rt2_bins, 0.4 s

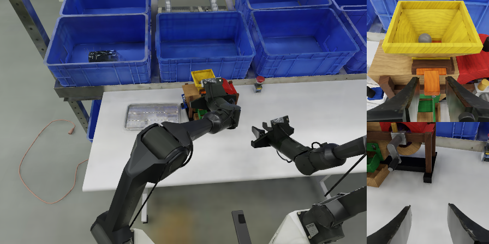R 317 -204 92, 88 26 -40, 28 -96 0, 39. L 442 -28 153, 87 9 -48, 10 -100 0, 28. Camera -137 126 733, 62 -7 -78, -11 -99 0

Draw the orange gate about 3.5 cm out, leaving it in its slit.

0 128 128 128 128 128 128 152 129 128 127 128 129 128 198
